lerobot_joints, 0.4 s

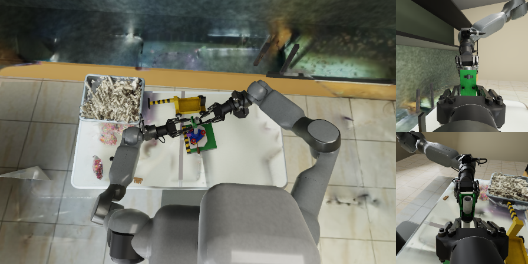R joints 19 61 -83 59 61 16 -65, 499 34 274, -28 77 -58, 94 34 1, 31. L joints 51 -60 -15 -72 -27 -15 66, 483 84 271, 32 -95 -1, -95 -32 -2, 40. Camera 70 47 1388, 32 0 -95, 5 -100 1
{"right_j1.pos": 18.6, "right_j2.pos": 61.4, "right_j3.pos": -82.8, "right_j4.pos": 58.7, "right_j5.pos": 60.9, "right_j6.pos": 15.9, "right_j7.pos": -64.6, "right_grip.pos": 34, "left_j1.pos": 50.9, "left_j2.pos": -60.2, "left_j3.pos": -15.3, "left_j4.pos": -72.3, "left_j5.pos": -27.3, "left_j6.pos": -15.2, "left_j7.pos": 65.9, "left_grip.pos": 45}

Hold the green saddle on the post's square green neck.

{"right_j1.pos": 18.7, "right_j2.pos": 61.9, "right_j3.pos": -82.8, "right_j4.pos": 59.4, "right_j5.pos": 60.7, "right_j6.pos": 15.1, "right_j7.pos": -63.4, "right_grip.pos": 0, "left_j1.pos": 50.9, "left_j2.pos": -60.2, "left_j3.pos": -15.3, "left_j4.pos": -72.3, "left_j5.pos": -27.3, "left_j6.pos": -15.2, "left_j7.pos": 65.9, "left_grip.pos": 0}
